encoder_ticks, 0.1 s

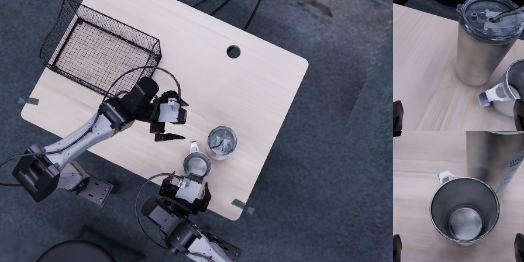R joints 76 45 32 -50 45 60, 156 -91 141, 76 14 -63, 12 -99 -7, 97. L joints -21 82 55 -22 38 32, 304 3 172, 26 -76 -59, -93 -36 4, 97. Camera 108 -142 1496, 14 7 -99, 44 -90 0
2916,2566,2408,1480,2562,2731,97,1806,2986,2674,1802,2479,2416,97

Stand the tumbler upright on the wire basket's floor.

2914,2588,2388,1477,2554,2725,98,1748,3014,2629,1874,2495,2391,98
